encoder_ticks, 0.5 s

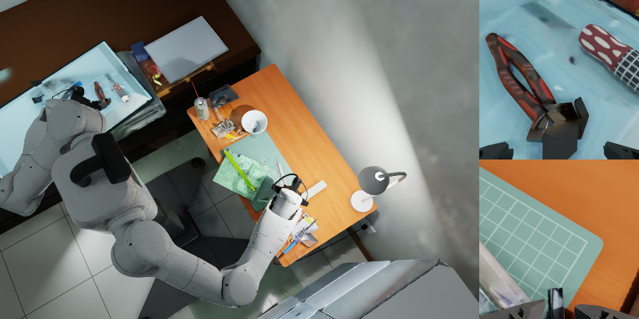R joints -43 -40 22 -80 63 45 3, 517 -226 32, 40 23 -88, 50 -87 0, 18. L joints 160 -104 -144 -132 -47 38 -1, 12 502 90, 39 46 -80, 77 -64 0, 46. Camera 193 -372 1393, 15 26 -95, 86 -51 0
1562,1590,2303,1134,2764,2557,2083,18,3868,863,406,549,1510,2476,2036,46

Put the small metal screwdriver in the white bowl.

1594,1571,2263,1175,2755,2534,2113,18,3868,863,406,549,1510,2476,2036,46
